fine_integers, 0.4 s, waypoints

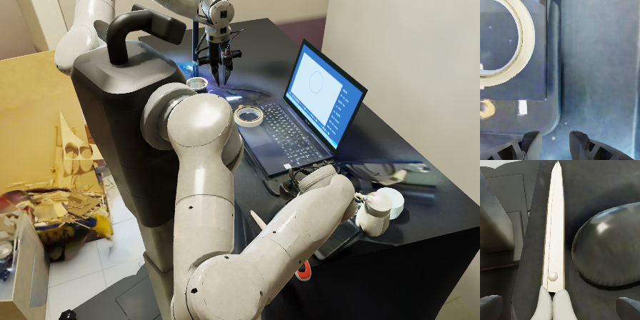R 153 -290 84, 11 44 -89, 97 -23 1, 69. L 435 228 166, 0 0 -100, -92 39 0, 17. Camera -342 -614 853, 53 51 -68, 69 -72 0
15309,-28963,8430,-21965,-17462,-5300,6896,43522,22818,16600,17334,-26182,-57,1697

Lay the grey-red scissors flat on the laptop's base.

15495,-26811,2156,-22250,-17117,-5325,3206,43833,22787,16822,17392,-26243,43,1804
